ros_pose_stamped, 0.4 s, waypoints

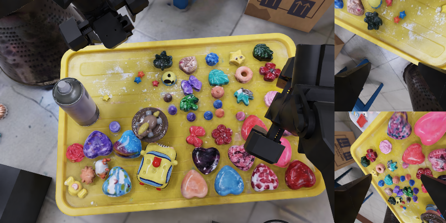R 308 -261 126, 41 7 -91, -90 21 -39, 86. L 418 102 107, 23 -11 -97, -66 72 -24, 86. Camera 70 -109 679, 31 8 -95, 24 -97 0
right_pose: {position: {x: 0.3077, y: -0.2612, z: 0.1258}, orientation: {x: -0.619, y: 0.756, z: -0.106, w: 0.185}}
right_gripper: {position: 0.0860}
left_pose: {position: {x: 0.4179, y: 0.1017, z: 0.1068}, orientation: {x: -0.365, y: 0.922, z: -0.095, w: 0.085}}
left_gripper: {position: 0.0860}

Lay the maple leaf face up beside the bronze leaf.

finished: true
